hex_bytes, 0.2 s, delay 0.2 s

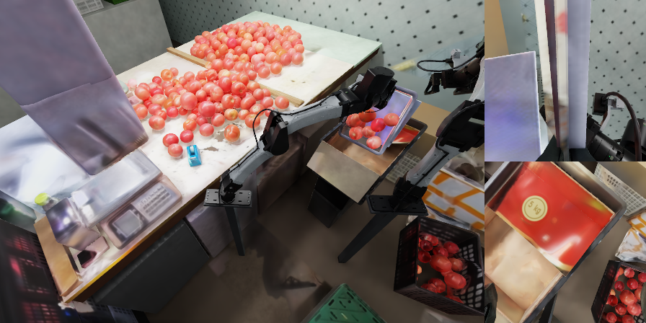R 712 537 723, 4 88 47, 99 2 -12, 98. L 498 486 705, 76 15 63, 9 -99 12, 3. Camera 855, -6 78 62, 100 8 0

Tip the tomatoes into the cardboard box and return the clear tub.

8008008008008008000008146AD8BA809801809FFF
